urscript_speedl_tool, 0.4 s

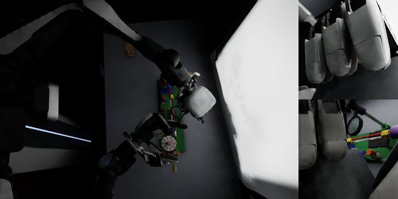R 99 579 36, 93 22 -31, -31 -1 -95, 89, tips 27 131 70, 32 14 79, 22 72 5, 35 72 -11, 51 70 -24. L 156 673 163, -35 85 -41, 74 -2 -67, 15, tips 37 -92 70, 37 -49 71, 19 -71 12, 34 -70 -2, 41 -78 -26. Camera 866, 0 96 29, 100 0 0

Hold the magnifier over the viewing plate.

speedl(in_tool([0.000, 0.000, 0.000, 0.00, 0.00, 0.00]), a=5) # right
rq_move(3) # right
set_thumb([0.000, 0.000, 0.000]) # right
set_index([0.000, 0.000, 0.000]) # right
set_middle([0.000, 0.000, 0.000]) # right
set_ring([0.000, 0.000, 0.000]) # right
set_little([0.000, 0.000, 0.000]) # right
speedl(in_tool([0.000, 0.002, 0.003, -0.01, 0.01, 0.01]), a=5) # left
rq_move(255) # left
set_thumb([0.000, 0.000, 0.000]) # left
set_index([0.000, 0.000, 0.000]) # left
set_middle([0.000, 0.000, 0.000]) # left
set_ring([0.000, 0.000, 0.000]) # left
set_little([0.000, 0.000, 0.000]) # left
